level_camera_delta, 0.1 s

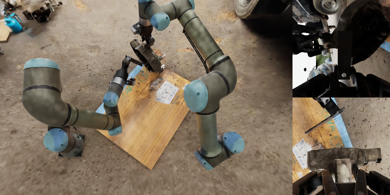R 10 789 713, 0 100 0, -54 0 84, 49. L -97 819 616, 25 16 96, -14 98 -13, 31. Camera 1117, 1 91 41, 100 -1 0

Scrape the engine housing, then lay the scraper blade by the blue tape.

R502499504500511500462 L487496495500500500470
